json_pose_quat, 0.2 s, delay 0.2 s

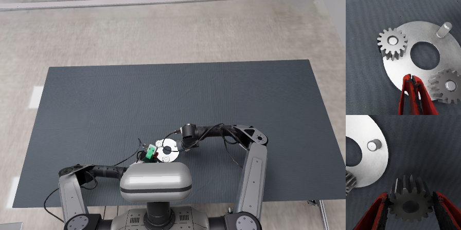R 360 -115 96, 0 1 -100, 16 -99 -1, 42. L 343 46 55, 57 -43 -70, -51 -86 11, 0. Camera 74 -44 1205, 40 0 -92, -3 -100 -1
{"right": {"position": [0.360, -0.115, 0.096], "rotation": [0.003, -0.997, -0.083, -0.002], "gripper": 0.042}, "left": {"position": [0.343, 0.046, 0.055], "rotation": [0.152, 0.895, -0.222, 0.356], "gripper": 0.000}}

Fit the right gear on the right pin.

{"right": {"position": [0.370, -0.099, 0.109], "rotation": [0.003, -0.997, -0.080, -0.004], "gripper": 0.025}, "left": {"position": [0.341, 0.049, 0.051], "rotation": [0.165, 0.880, -0.235, 0.378]}}
